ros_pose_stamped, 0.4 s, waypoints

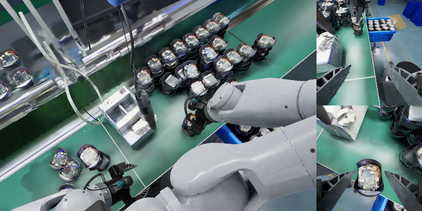R 172 -376 99, 28 13 -95, 42 -91 0, 73. L 125 -91 107, -6 -70 -71, -100 9 0, 81. Camera 45 -114 841, 32 -24 -92, -61 -79 -1
right_pose: {position: {x: 0.1717, y: -0.3758, z: 0.0991}, orientation: {x: -0.965, y: -0.210, z: -0.151, w: 0.036}}
right_gripper: {position: 0.0725}
left_pose: {position: {x: 0.1249, y: -0.0913, z: 0.1071}, orientation: {x: 0.624, y: -0.682, z: 0.257, w: 0.281}}
left_gripper: {position: 0.0812}

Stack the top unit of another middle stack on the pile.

right_pose: {position: {x: 0.2108, y: -0.4067, z: 0.1732}, orientation: {x: -0.979, y: -0.128, z: -0.155, w: 0.019}}
right_gripper: {position: 0.0733}
left_pose: {position: {x: 0.1248, y: -0.0913, z: 0.1070}, orientation: {x: 0.624, y: -0.683, z: 0.256, w: 0.281}}
left_gripper: {position: 0.0826}
